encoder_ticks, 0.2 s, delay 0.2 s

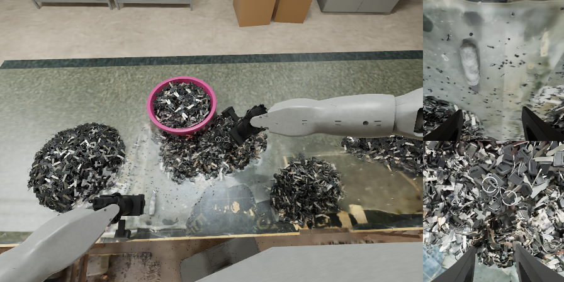R joints -53 -55 91 98 -96 -37 -27, 520 -199 150, 26 20 -95, 39 -92 -9, 38. L joints 41 61 -89 -104 -87 -33 31, 417 241 101, 21 -13 -97, 36 93 -5, 57. Torso joints -54. Base. Head -20 63. Camera 179 33 897, 43 -16 -89, -35 -94 0
1446,1427,3086,3160,950,1629,1742,38,2518,2746,1036,859,1055,1678,2402,57,-54,0,0,2048,1816,2767

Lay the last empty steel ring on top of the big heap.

done
